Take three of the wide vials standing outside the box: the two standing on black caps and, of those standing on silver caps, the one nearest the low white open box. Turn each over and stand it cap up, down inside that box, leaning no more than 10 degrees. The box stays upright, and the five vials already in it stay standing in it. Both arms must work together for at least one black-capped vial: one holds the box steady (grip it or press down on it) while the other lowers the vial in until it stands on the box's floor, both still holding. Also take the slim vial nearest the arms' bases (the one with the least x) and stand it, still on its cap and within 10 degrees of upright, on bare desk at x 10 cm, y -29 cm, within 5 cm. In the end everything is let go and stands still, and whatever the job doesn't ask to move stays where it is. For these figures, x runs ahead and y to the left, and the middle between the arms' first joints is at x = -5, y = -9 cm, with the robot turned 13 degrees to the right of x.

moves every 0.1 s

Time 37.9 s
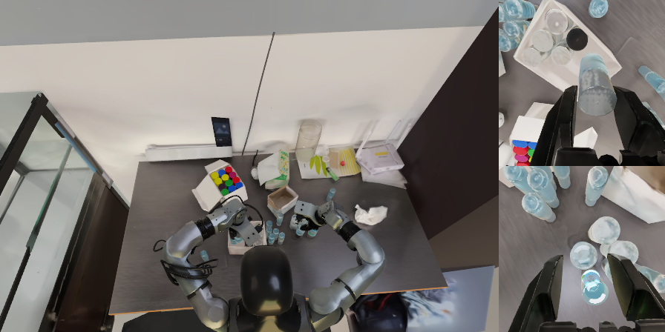C555 R549744353461591514535500594040e581688306 L491729340500600496423498436030e453678309

L499501500500524500490
L500500500500524500490
L500500501500524500490e503498501
L500499500500524500490e505497502
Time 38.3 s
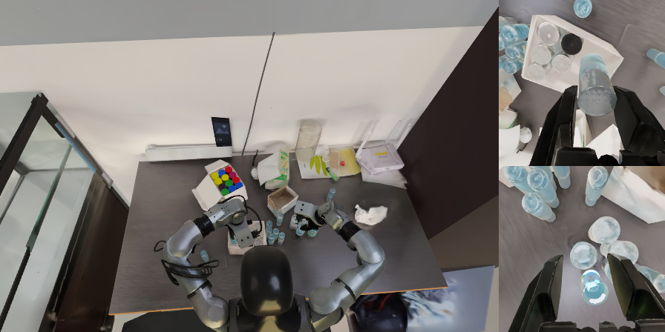C555 R549744353461591514535500594040e581688306 L491729339499600497407498464030e453679310

L500500499500524500490
L500502499499516500490
L500502500500508500490
hold
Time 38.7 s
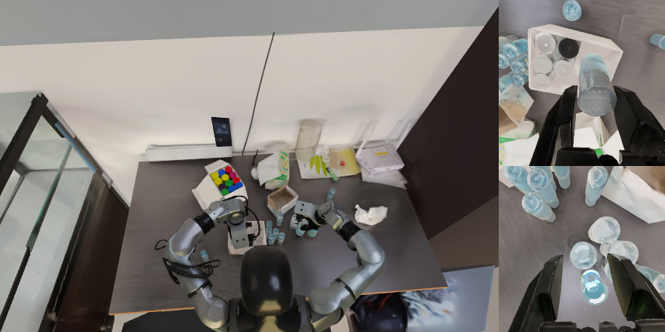C555 R549744353461591514535500594040e581688306 L491729339498600497402497480030e454679310

hold
hold
hold
R500505500 L500505497499501500490
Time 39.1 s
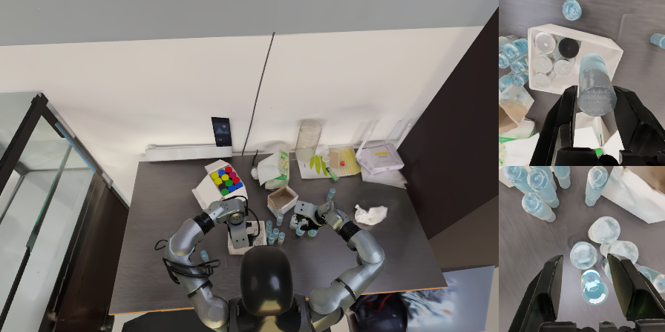C555 R549744353461591514534500594040e581688306 L491730339498600497402498480030e454679310

R501511500 L500510496499502501490
R501515499 L500514496
R502515500 L500516497
R501515500 L500517498
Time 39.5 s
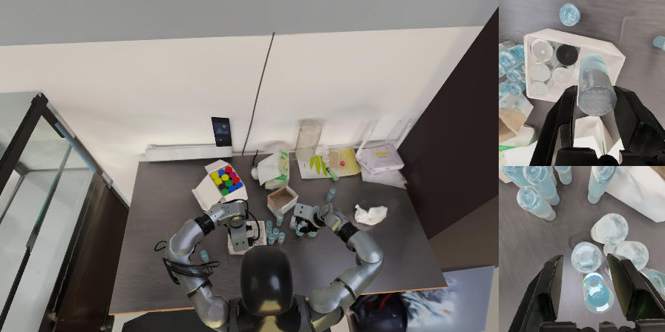C555 R549748352461591513534501594040e581690306 L491734338498600496402497482030e454680311

R501516501 L500517499e503500502
R501516501 L500517500e504500502
R502515501 L499517500
R502515501 L498517499
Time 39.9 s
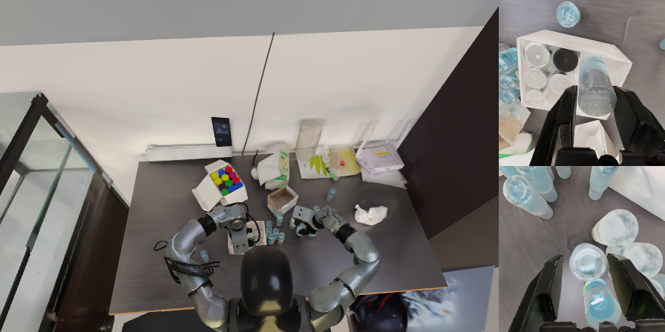C555 R549754352461591514534501594040e580693307 L491740338498600496402498482030e454681311

R502515500 L499517499
R502510500 L499517499
R502504500 L498516499
R502501500500500500479 L497516499
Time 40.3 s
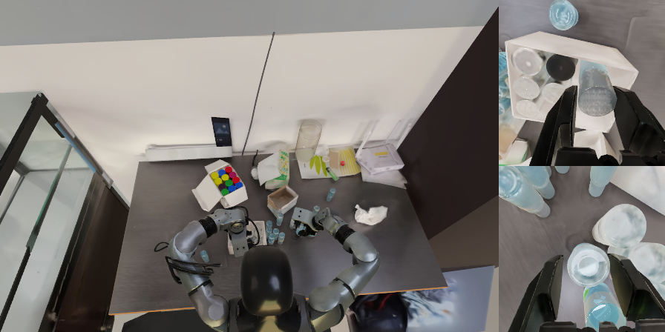C555 R549756353461591514534500594040e580694307 L491745338498600496402497482030e455684312

R501502500500500500480 L498516499
R501502500500500500489 L498517499
R501501500500500500489 L497516499
R501501499500500500489 L497515500
